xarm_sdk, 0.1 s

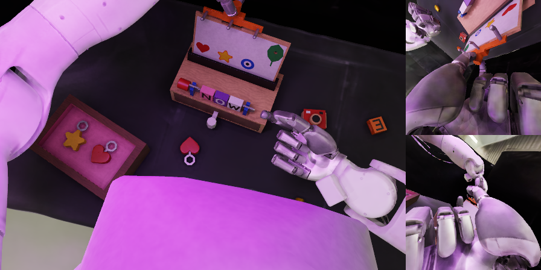R 399 -51 211, 16 81 57, -16 -55 82, 23, tips -47 -79 197, -44 -109 196, -26 -77 97, -6 -78 92, 12 -86 82. L 589 47 230, -26 -31 -92, 96 -14 -22, 15, tips -43 84 192, -42 110 193, -27 81 94, -5 83 90, 13 89 80. Camera 174 24 794, 27 6 -96, 21 -98 0
right.set_servo_cartesian([399.1, -51.2, 210.6, 55.5, 2.2, 167.3])
right.set_gripper_position(205)
right.move_thumb(-46.7, -79.4, 197.5)
right.move_index(-43.6, -108.8, 195.7)
right.move_middle(-26.2, -77.0, 96.6)
right.move_ring(-6.3, -78.4, 91.7)
right.move_little(12.2, -85.6, 82.5)
left.set_servo_cartesian([588.6, 47.5, 229.6, -166.2, 19.4, 86.4])
left.set_gripper_position(131)
left.move_thumb(-43.3, 84.5, 192.2)
left.move_index(-42.4, 110.4, 193.0)
left.move_middle(-27.1, 80.9, 94.5)
left.move_ring(-5.3, 82.9, 90.2)
left.move_little(12.6, 89.0, 79.6)

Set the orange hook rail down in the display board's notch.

right.set_servo_cartesian([399.1, -51.3, 210.6, 55.5, 2.2, 167.3])
right.set_gripper_position(220)
right.move_index(-43.5, -108.6, 195.7)
left.set_servo_cartesian([587.7, 48.4, 227.7, -166.2, 19.3, 86.4])
left.set_gripper_position(0)
left.move_index(-42.4, 110.2, 193.0)
left.move_middle(-27.1, 80.9, 94.4)
